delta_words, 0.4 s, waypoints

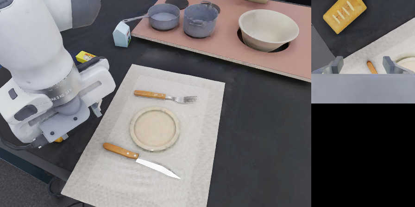R -177 391 230, 0 100 1, 76 -1 65, 75. Camera 481, -2 81 58, 100 2 0

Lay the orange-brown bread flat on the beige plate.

R left 51 down 15 away 23 tipnear 1 cw 26 open 1
